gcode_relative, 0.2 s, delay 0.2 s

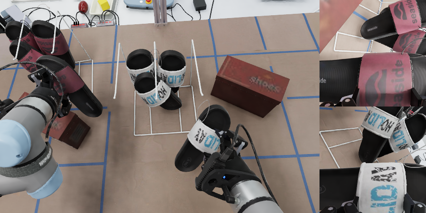R 320 -130 239, 77 18 -61, 61 -49 62, 64. L 518 315 267, 80 11 -59, 54 29 79, 69. Camera 175 -19 797, 42 4 -91, -3 -100 -6

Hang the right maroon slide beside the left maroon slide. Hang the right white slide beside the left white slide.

T1 G91 G1 X1.5 Y9.8 Z-2.1 A0.0 B-1.4 C0.5 S39.9
T2 G91 G1 X1.9 Y6.9 Z-2.9 A1.9 B-1.4 C0.2 S39.7
